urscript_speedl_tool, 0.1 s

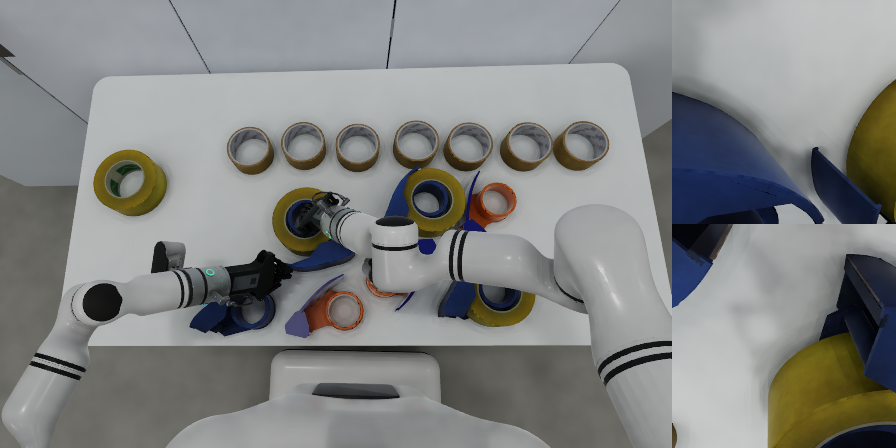R -88 789 225, -43 82 38, -66 0 -75, 0. L -125 785 106, 65 73 21, 27 -48 83, 0. Camera 849, -4 97 24, 100 4 0

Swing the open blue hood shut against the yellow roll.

speedl(in_tool([0.000, 0.000, 0.000, 0.00, 0.00, 0.00]), a=5) # right
rq_move(255) # right
speedl(in_tool([0.070, 0.066, -0.001, 0.00, 0.00, 0.00]), a=5) # left
rq_move(255) # left
